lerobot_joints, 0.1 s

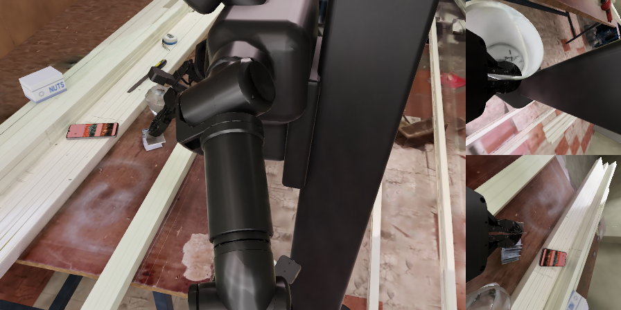R joints 23 -27 -3 -130 0 55 34, 367 -244 81, 54 35 -77, 56 -83 2, 2. L joints 31 61 -54 -98 -37 -13 -11, -117 163 -74, -17 -62 -76, -92 38 -10, 8. Camera -131 759 930, 17 -74 -66, -97 -23 0
{"right_j1.pos": 22.5, "right_j2.pos": -27.0, "right_j3.pos": -3.0, "right_j4.pos": -130.5, "right_j5.pos": 0.5, "right_j6.pos": 55.3, "right_j7.pos": 33.6, "right_grip.pos": 2, "left_j1.pos": 31.4, "left_j2.pos": 60.9, "left_j3.pos": -54.5, "left_j4.pos": -97.6, "left_j5.pos": -36.7, "left_j6.pos": -13.1, "left_j7.pos": -10.8, "left_grip.pos": 7}

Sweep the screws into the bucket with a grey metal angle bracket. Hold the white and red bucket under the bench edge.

{"right_j1.pos": 19.1, "right_j2.pos": -23.9, "right_j3.pos": -1.2, "right_j4.pos": -124.3, "right_j5.pos": 0.8, "right_j6.pos": 53.7, "right_j7.pos": 31.1, "right_grip.pos": 0, "left_j1.pos": 34.8, "left_j2.pos": 65.5, "left_j3.pos": -54.5, "left_j4.pos": -99.5, "left_j5.pos": -36.6, "left_j6.pos": -13.2, "left_j7.pos": -7.2, "left_grip.pos": 0}
